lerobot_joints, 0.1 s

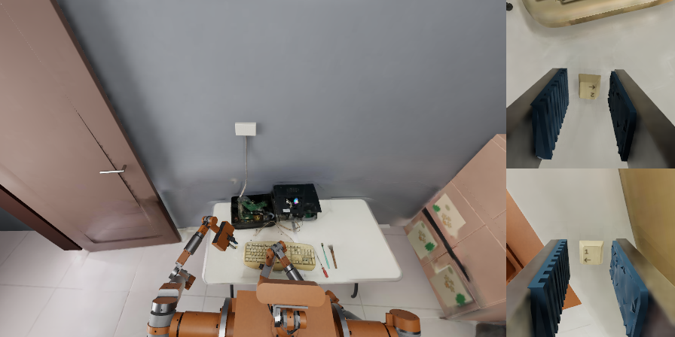R joints 124 -110 -121 -66 3 105 -31, 342 15 34, -1 0 -100, 93 -37 -1, 24. L joints -118 -79 119 -70 -56 85 85, 512 230 33, -11 -54 -83, -96 27 -5, 25. Camera -105 76 1374, 70 3 -71, 5 -100 0
{"right_j1.pos": 124.4, "right_j2.pos": -110.3, "right_j3.pos": -121.1, "right_j4.pos": -65.8, "right_j5.pos": 2.7, "right_j6.pos": 105.5, "right_j7.pos": -31.4, "right_grip.pos": 27, "left_j1.pos": -118.4, "left_j2.pos": -78.5, "left_j3.pos": 118.8, "left_j4.pos": -70.2, "left_j5.pos": -55.8, "left_j6.pos": 85.0, "left_j7.pos": 85.5, "left_grip.pos": 29}

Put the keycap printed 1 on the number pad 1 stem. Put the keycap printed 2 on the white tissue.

{"right_j1.pos": 124.0, "right_j2.pos": -109.9, "right_j3.pos": -120.8, "right_j4.pos": -66.0, "right_j5.pos": 2.9, "right_j6.pos": 104.9, "right_j7.pos": -31.3, "right_grip.pos": 28, "left_j1.pos": -118.5, "left_j2.pos": -78.7, "left_j3.pos": 119.0, "left_j4.pos": -69.6, "left_j5.pos": -55.8, "left_j6.pos": 85.0, "left_j7.pos": 86.1, "left_grip.pos": 28}
